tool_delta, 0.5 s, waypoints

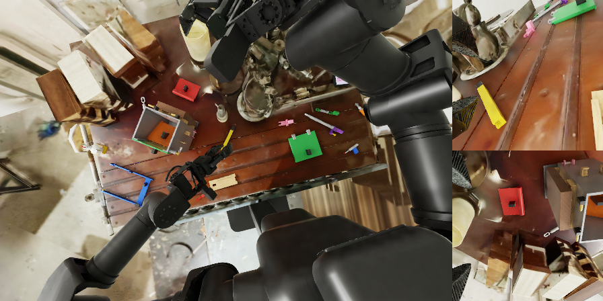R -73 392 262, -59 79 17, -69 -60 41, 95. L -4 637 29, 60 55 58, -68 74 -1, 54. Camera 700, -1 100 0, 100 1 0

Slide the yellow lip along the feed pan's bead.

R500500500500500500500 L502511505480494565501
